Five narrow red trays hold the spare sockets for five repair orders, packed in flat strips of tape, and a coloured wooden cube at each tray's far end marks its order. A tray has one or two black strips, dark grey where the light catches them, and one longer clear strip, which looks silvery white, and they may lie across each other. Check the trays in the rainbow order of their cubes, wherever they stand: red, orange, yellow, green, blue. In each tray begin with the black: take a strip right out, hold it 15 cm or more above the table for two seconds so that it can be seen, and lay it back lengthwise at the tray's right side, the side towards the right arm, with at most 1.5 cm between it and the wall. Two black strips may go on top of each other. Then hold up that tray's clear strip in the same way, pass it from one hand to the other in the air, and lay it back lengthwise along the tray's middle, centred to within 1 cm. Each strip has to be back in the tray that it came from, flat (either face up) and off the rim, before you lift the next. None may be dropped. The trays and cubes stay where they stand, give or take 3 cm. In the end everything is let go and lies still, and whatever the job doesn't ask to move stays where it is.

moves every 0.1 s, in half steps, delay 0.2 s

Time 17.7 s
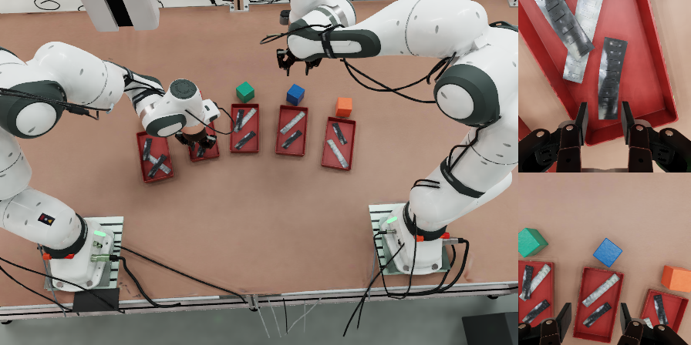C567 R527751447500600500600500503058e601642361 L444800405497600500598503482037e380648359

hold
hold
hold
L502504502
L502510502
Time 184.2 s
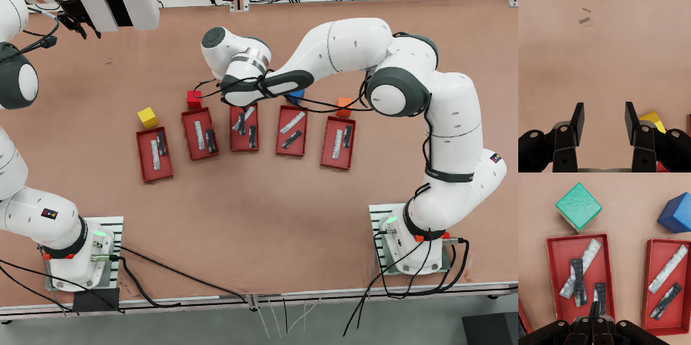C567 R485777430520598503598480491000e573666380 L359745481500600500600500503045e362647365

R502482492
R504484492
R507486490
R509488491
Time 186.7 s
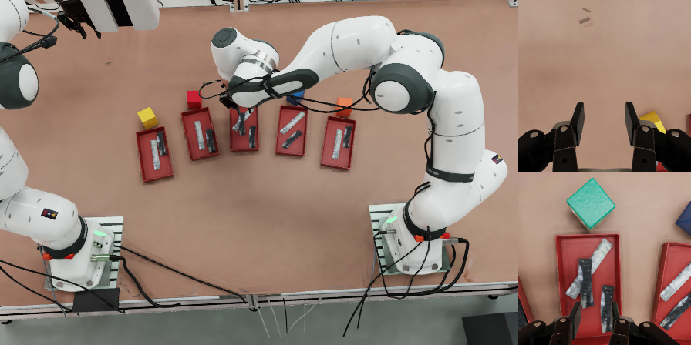C567 R484782431510600501600490498037e576665381 L359745481500600500600500503045e362647365

R474530498495496510500
R476516496496498506500
R478510497
R480510499
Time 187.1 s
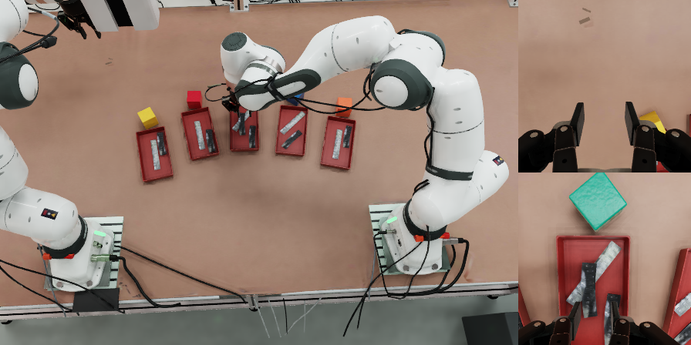C567 R484788432504600500600496501037e577666384 L359745481500600500600500503045e362647365

R482512501
R482512503
R484512503
R488508505
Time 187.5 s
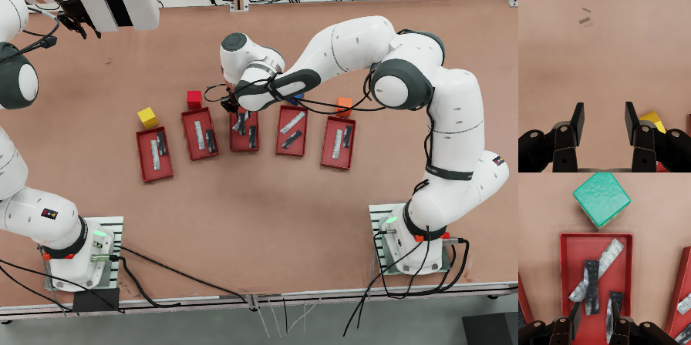C567 R483788431503600499600497502037e576667384 L359745481500600500600500503045e362647365

R492504505
R496500504
hold
R502496498
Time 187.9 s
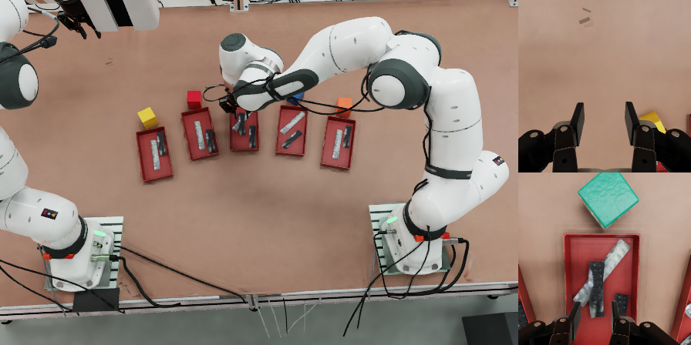C567 R481789432502600498600498502037e576668385 L359745481500600500600500503045e362647365

R504496498
R504498498
R506498498
R506498498
R506498498
R506498498
R506498498
R506498498
R506498498
R506498498
R504498498
R504498498
R504498500
R502512502
R500528504502500500500
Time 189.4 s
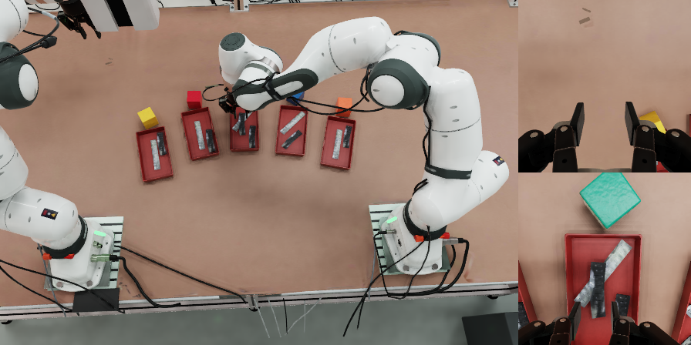C567 R481789432502600498600498502037e576669385 L359745481500600500600500503045e362647365

R500544506
R496554508
R489556509
R485554511506500502500
R483548511506498502500
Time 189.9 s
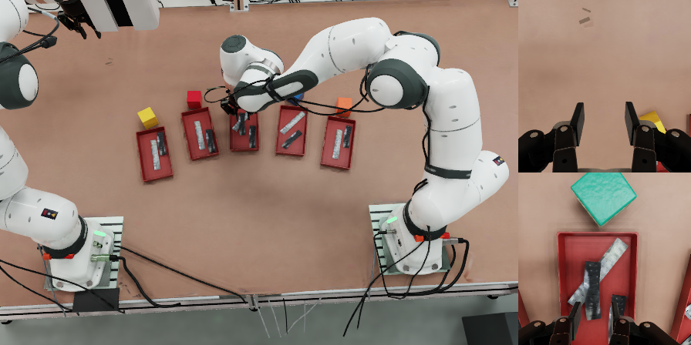C567 R483793431503600497600497501037e575669386 L359745481500600500600500503045e362647365

R481538511508498502500
R483528511506500502500
R483522513506500502500
R485518513506500502500
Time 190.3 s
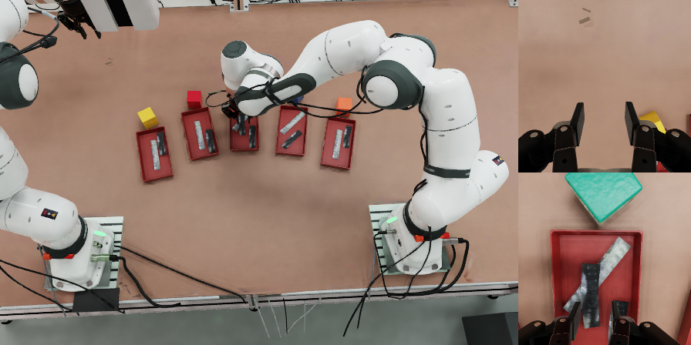C567 R483797431504600496600497502037e574671387 L359745481500600500600500503045e362647365

R485518513506500502500
R483518513506500502500
R483518513506500502500
R483524513506500502500
R483528513506502502500
R487528509
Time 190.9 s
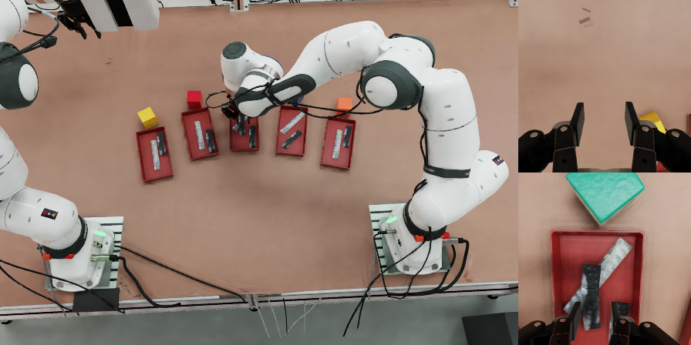C567 R482798431503600497600497503037e574672387 L359745481500600500600500503045e362647365

R490526507
R492518507
R492512507
R490506507
